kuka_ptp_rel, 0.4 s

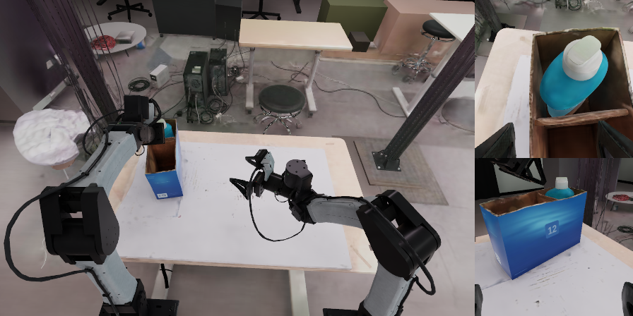R joints 34 108 54 48 -29 -2, 380 44 178, 45 89 -9, 89 -46 -1, 98. L joints 3 101 88 -32 -7 -4, 492 353 207, 70 15 -70, 18 -98 -3, 57. Camera -90 50 796, 64 1 -77, 4 -100 2

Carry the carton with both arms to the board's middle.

L: PTP_REL {A1 2.09, A2 2.87, A3 3.54, A4 -10.62, A5 1.51, A6 0.62}
L: GRIP(42.6)
